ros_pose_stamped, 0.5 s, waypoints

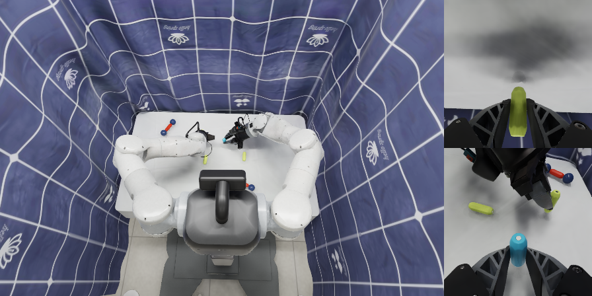R 485 -8 61, -2 75 -66, 98 13 12, 17. L 537 124 48, 67 0 -74, 0 100 -1, 18. Camera -177 -8 1230, 47 2 -88, 3 -100 0
right_pose: {position: {x: 0.4849, y: -0.0077, z: 0.0610}, orientation: {x: -0.580, y: -0.703, z: -0.310, w: 0.270}}
right_gripper: {position: 0.0172}
left_pose: {position: {x: 0.5372, y: 0.1236, z: 0.0479}, orientation: {x: -0.003, y: 0.933, z: -0.003, w: 0.361}}
left_gripper: {position: 0.0178}

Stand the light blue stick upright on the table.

right_pose: {position: {x: 0.4877, y: -0.0061, z: 0.0445}, orientation: {x: -0.616, y: -0.615, z: -0.347, w: 0.350}}
right_gripper: {position: 0.0034}
left_pose: {position: {x: 0.5366, y: 0.1241, z: 0.0471}, orientation: {x: -0.001, y: 0.933, z: -0.003, w: 0.360}}
left_gripper: {position: 0.0036}
